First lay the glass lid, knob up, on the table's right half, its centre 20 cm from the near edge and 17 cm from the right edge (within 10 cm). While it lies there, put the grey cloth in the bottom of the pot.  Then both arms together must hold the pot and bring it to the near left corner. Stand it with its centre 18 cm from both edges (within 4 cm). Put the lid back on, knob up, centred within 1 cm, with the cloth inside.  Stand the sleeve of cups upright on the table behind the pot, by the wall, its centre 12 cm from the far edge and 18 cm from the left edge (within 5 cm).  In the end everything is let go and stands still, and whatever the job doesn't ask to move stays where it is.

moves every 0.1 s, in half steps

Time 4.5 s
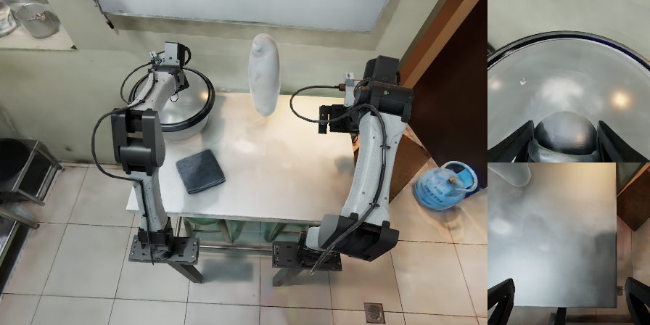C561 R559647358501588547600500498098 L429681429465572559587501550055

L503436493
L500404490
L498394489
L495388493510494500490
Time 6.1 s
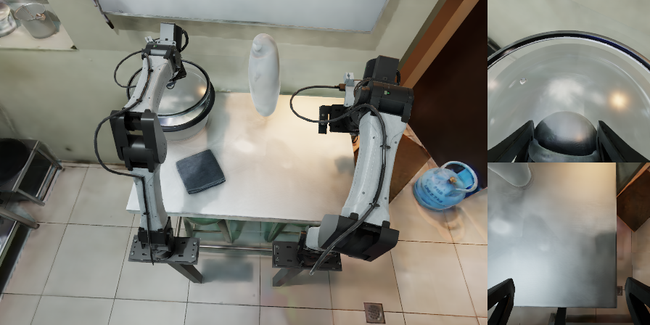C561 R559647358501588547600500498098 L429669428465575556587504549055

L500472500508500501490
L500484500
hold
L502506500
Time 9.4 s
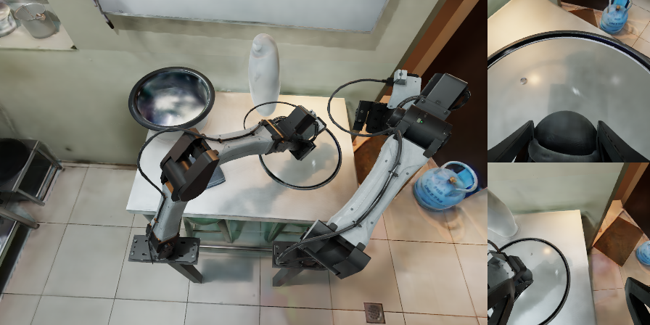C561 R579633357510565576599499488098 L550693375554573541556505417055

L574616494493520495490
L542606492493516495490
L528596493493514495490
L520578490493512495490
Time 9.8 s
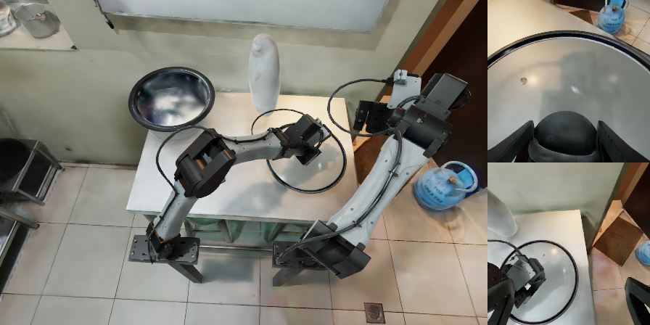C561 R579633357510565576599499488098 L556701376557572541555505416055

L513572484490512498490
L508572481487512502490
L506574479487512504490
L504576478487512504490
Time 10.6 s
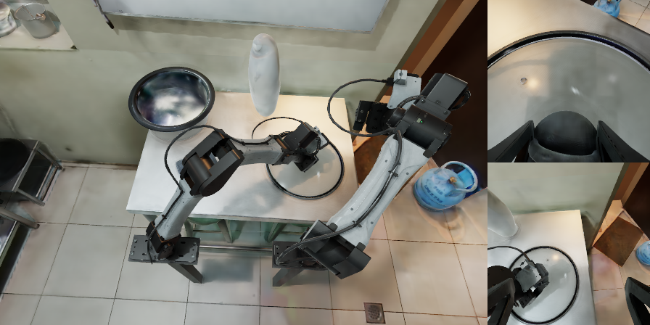C561 R579633357510565576599499488098 L557711374558574535551502414055

L505494497
L502490502
L502490502
L499492504
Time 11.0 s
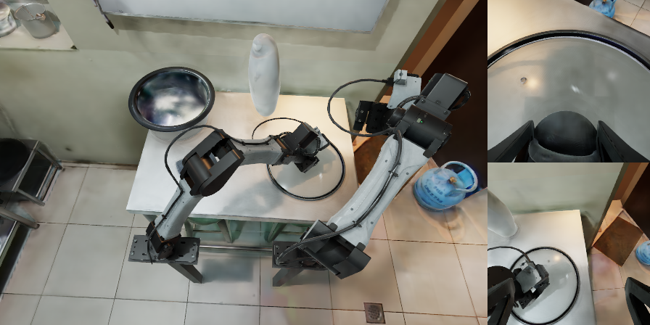C561 R579633357510565575599499488098 L557711373559574534549501413055

L502492502
L500500502
L502508502
L500508502500498500525
L500508502500498500525
L496512499498498502522
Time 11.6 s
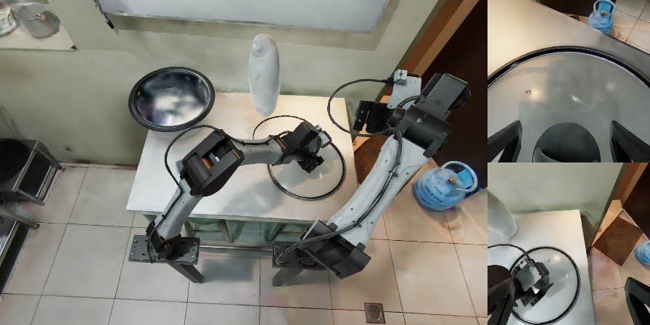C561 R579633357510565575599499488098 L560708375563568537549501413078

L483530491492498511500
L476540485489498516500
L473544483486498518500
L472544485486498518500
L467522482486498518500
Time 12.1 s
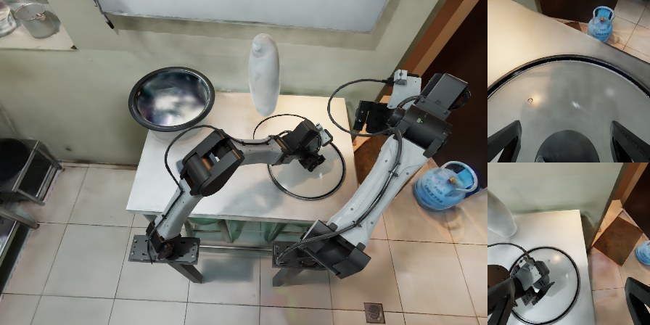C561 R579633357510565575599499488098 L561707376564567538549502413078

L462500476488498518500
L442460471489494516506
L426418470490488512506
L380426467488470510500
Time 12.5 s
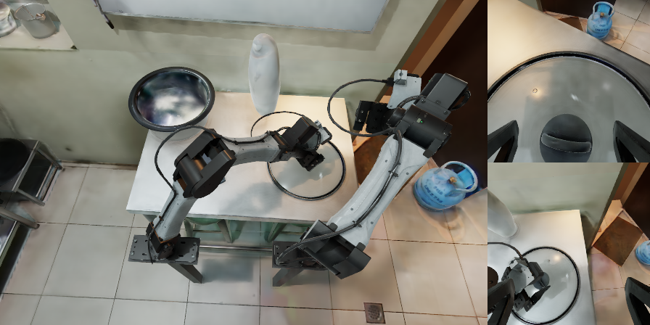C561 R579633357510565575599499488098 L556698373563568537550500413084

L340464462483452513500
L303520463476436520491
L291550473474424521491
L286552478474418521490
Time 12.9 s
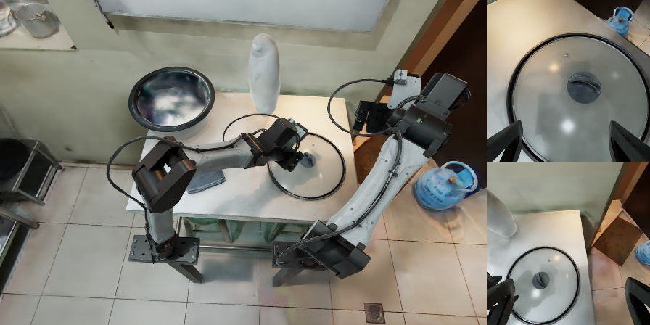C561 R579633357510565575599499488098 L532692367552571546570495429075

L284542478476414520494
L284532478478412518491
L281534473478412518494
L278540468476412520492
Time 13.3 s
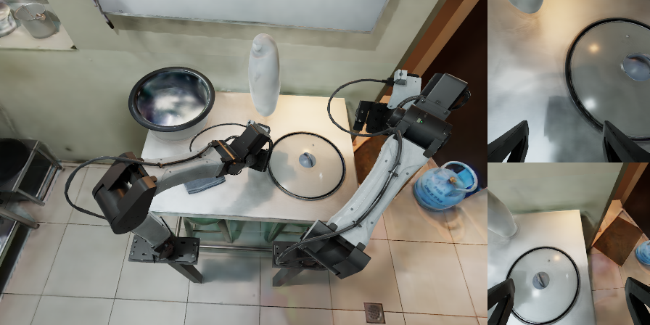C561 R579633357510565575599499488098 L505691364532576557592490461064

L275544462474412521494
L274546455473412523491
L272546449471414525494
L271546442469416525492
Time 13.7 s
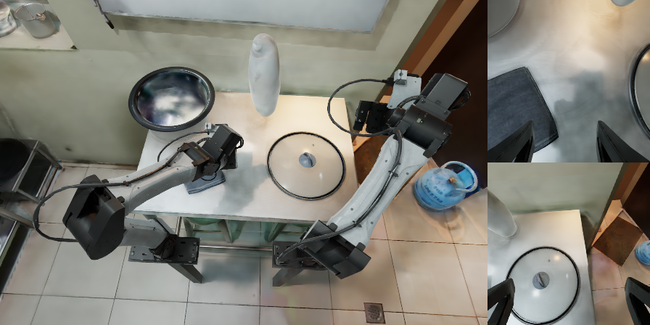C561 R579633357510565575599499488098 L477691362509580559599487502054

L271546439469420527494
L293562434469430525493
L318580431469440525495
L373596437469460523500
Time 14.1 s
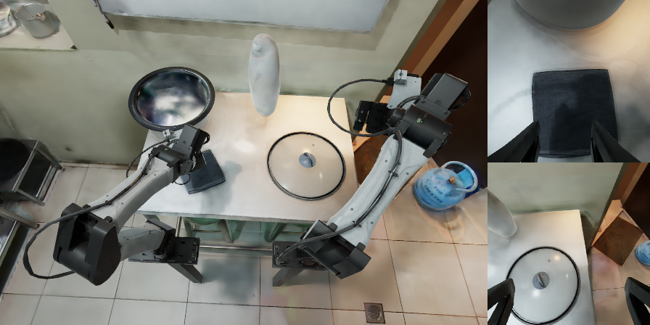C561 R579633357510565575599499488098 L449696359487585552592491538046

L421598446474478519500
L457570459481490517500
L471546472487494514500
L477528479490496512500
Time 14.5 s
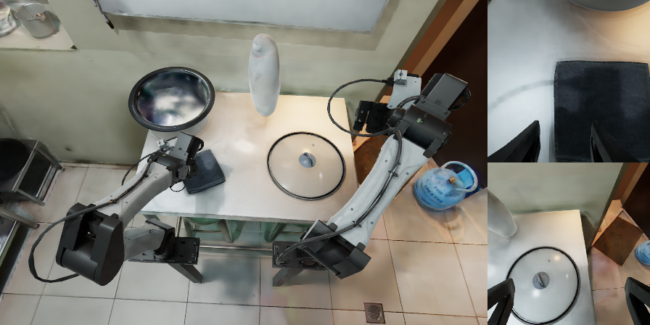C561 R579633357510565575599499488098 L445703356483587547590495543046

L476526477490496512500
L475528473487496514500
L473528470485496513500
L475524473487496514500
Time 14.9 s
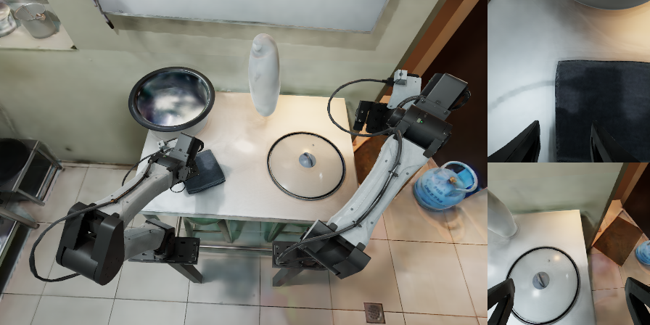C561 R579633357510565575599499488098 L444705355481587546590496543046

L480516478490496512500
L485512483490496508500
L490508486493498505500
L494504489
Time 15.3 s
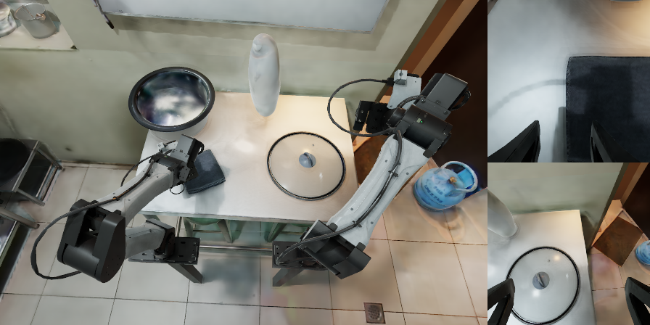C561 R579633357510565575599499488098 L442707353477587543590502544046

L497502493
hold
hold
hold
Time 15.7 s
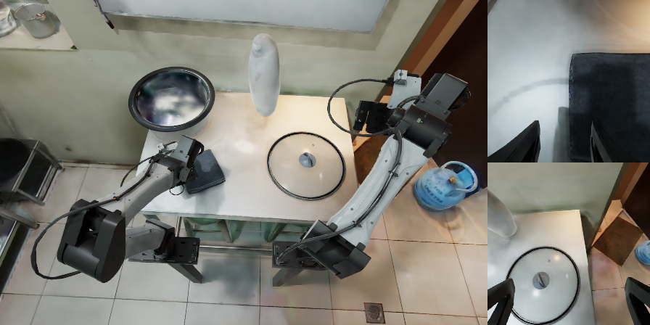C561 R579633357510565575599499488098 L442707353477588542590503544046

hold
L502496502
L502496502
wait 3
L507520507
L514542513
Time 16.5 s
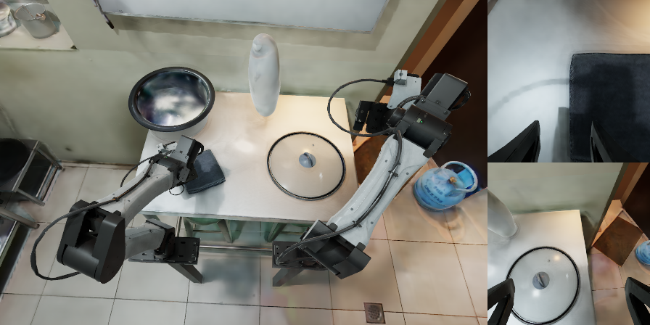C561 R579633357510565575599499488098 L442708352476588541589503545046

L517560517
L518564524
L519548528509502498500
L521538530513504496500
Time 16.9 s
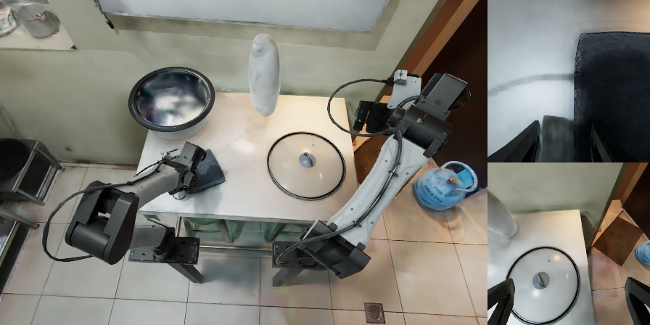C561 R579633357510565575599499488098 L442717352475589538589506546045

L519520528513504496460
L515520515507504497460
L510518502500504500477
L509518496496504499492
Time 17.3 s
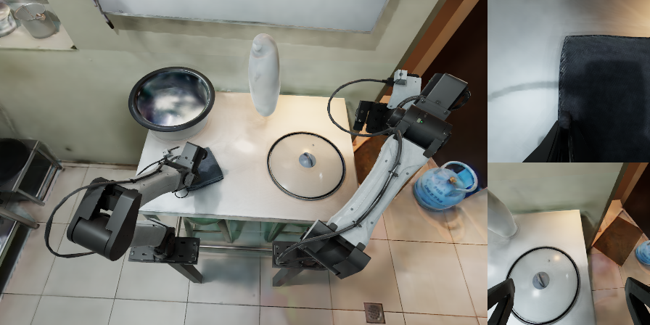C561 R579633357510565575599499488098 L443718355476587543589502546009

L507518495496504499493
L509518496496504499493
L511494498
L514472499
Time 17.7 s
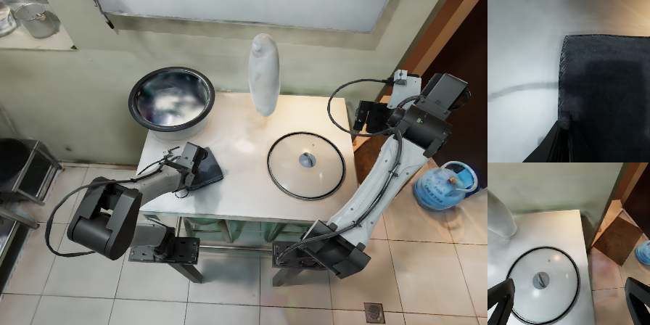C561 R579633357510565575599499488098 L443718355475587543589502546009

L520428502
L527386507
L530348514
L527336509
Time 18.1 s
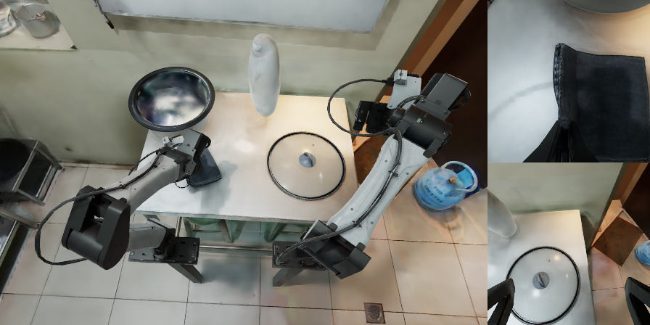C561 R579633357510565575599499488098 L447701359478586545589500545009

L519340497493500503493
L514344488491500504493
L507374483489500506493
L501406482488500508493
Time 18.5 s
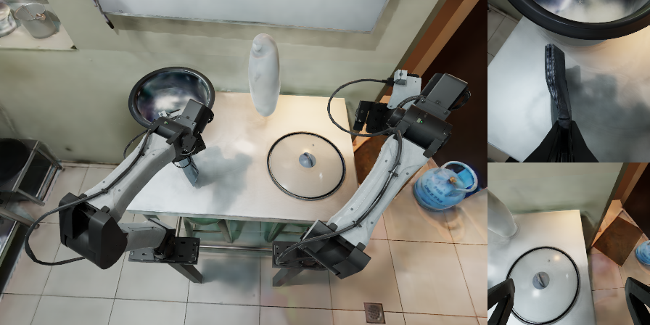C561 R579633357510565575599499488098 L451677361480586547589497545009

L494454480488500510493
L493478482490500508493
L496488489495500505493
L500486498
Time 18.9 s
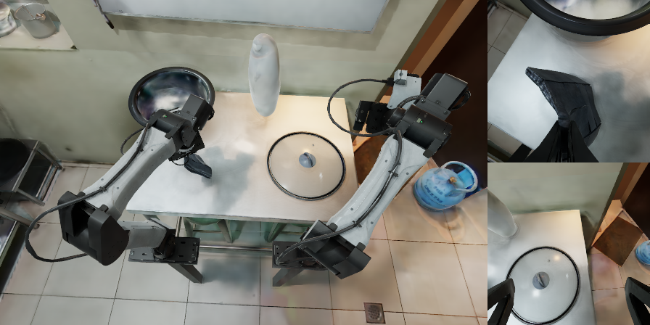C561 R579633357510565575599499488098 L450675359477588542589502545009

L503484505
L503482505
L503484507
L501488504
